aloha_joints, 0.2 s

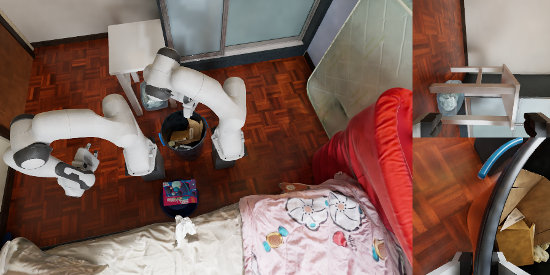R joints 76 57 -30 -137 97 138 121, 267 -76 -134, -27 11 -96, -83 48 29, 12. L joints 105 61 2 -122 -57 93 138, 85 547 -70, 95 -31 -5, 5 -2 100, 77. Camera -542 -30 1188, 42 -7 -90, -18 -98 0
[1.829, 1.059, 0.027, -2.132, -0.991, 1.630, 2.411, 0.99, 1.327, 0.997, -0.527, -2.390, 1.698, 2.413, 2.120, 0.16]

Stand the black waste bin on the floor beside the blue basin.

[1.829, 1.059, 0.027, -2.132, -0.991, 1.630, 2.411, 1.00, 1.332, 0.969, -0.507, -2.421, 1.766, 2.414, 2.068, 0.00]
